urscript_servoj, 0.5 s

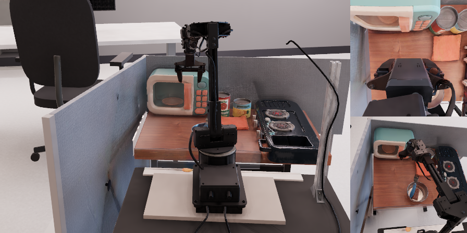R joints 12 13 -3 -4 62 13, 387 70 176, 28 -1 -96, -2 -100 0, 51. Camera -999 53 566, 93 4 -36, 5 -100 0
servoj([0.2055, 0.2238, -0.0456, -0.0622, 1.0855, 0.2300])
rq_move(4)

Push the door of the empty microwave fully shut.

servoj([0.2110, 0.2186, -0.0489, -0.0571, 1.1071, 0.2263])
rq_move(2)
